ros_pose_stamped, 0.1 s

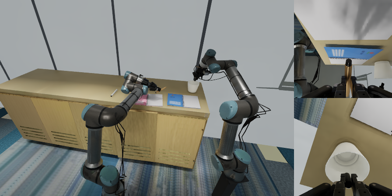R 641 -349 150, 42 4 -91, -9 100 1, 15. L 529 42 120, -24 -89 -39, 97 -26 0, 12. Camera -566 325 719, 84 -13 -52, -15 -99 1
right_pose: {position: {x: 0.6412, y: -0.3492, z: 0.1504}, orientation: {x: -0.041, y: 0.975, z: 0.012, w: 0.218}}
right_gripper: {position: 0.0148}
left_pose: {position: {x: 0.5290, y: 0.0417, z: 0.1196}, orientation: {x: 0.662, y: 0.507, z: -0.438, w: 0.336}}
left_gripper: {position: 0.0121}

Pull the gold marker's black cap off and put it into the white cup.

right_pose: {position: {x: 0.6588, y: -0.3462, z: 0.1113}, orientation: {x: -0.041, y: 0.975, z: 0.011, w: 0.217}}
right_gripper: {position: 0.0003}
left_pose: {position: {x: 0.5291, y: 0.0417, z: 0.1194}, orientation: {x: 0.662, y: 0.507, z: -0.438, w: 0.336}}
left_gripper: {position: 0.0001}
